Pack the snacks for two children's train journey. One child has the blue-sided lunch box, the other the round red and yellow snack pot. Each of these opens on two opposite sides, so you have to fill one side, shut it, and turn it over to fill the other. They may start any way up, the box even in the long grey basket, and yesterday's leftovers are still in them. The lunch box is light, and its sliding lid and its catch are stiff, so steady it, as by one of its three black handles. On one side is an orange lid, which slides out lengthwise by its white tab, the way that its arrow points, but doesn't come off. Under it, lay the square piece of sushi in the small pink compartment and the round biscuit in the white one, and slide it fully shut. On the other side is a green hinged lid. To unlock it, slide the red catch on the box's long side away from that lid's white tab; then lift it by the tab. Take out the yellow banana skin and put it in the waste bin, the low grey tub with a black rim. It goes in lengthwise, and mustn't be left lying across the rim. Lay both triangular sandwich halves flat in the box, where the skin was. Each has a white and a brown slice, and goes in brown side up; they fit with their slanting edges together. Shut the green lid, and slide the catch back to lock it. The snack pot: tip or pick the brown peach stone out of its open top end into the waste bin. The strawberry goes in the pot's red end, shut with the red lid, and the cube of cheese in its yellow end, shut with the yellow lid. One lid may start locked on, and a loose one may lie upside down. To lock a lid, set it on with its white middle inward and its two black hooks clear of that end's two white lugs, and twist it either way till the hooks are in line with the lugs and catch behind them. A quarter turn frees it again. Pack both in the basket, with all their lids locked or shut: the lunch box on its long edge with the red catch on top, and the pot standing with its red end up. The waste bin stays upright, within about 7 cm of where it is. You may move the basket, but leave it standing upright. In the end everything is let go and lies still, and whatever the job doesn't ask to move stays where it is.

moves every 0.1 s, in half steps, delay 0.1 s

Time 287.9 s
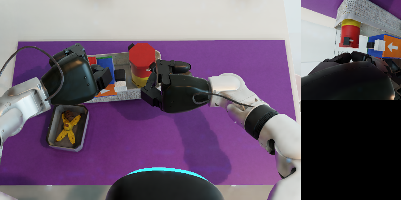C568 R497673339456542579413503450000e552647286 L461671336498570571600496507025e423628275

R533456548483558543500e513518485
R543456547477560546500e515520483
R557458546473562548500e515520481
R569464541469564548500e517522479
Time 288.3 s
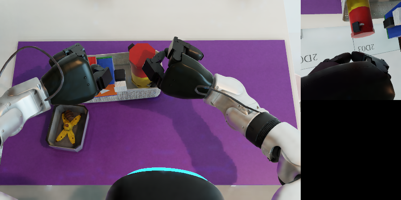C568 R504667347476545586404476485000e555650283 L461671336498570571600496507025e423628275

R579472537465564549500e516520477
R586480526461562551500e516520475
R591488516459560551500e516520475
R592496504455558551500e518520473
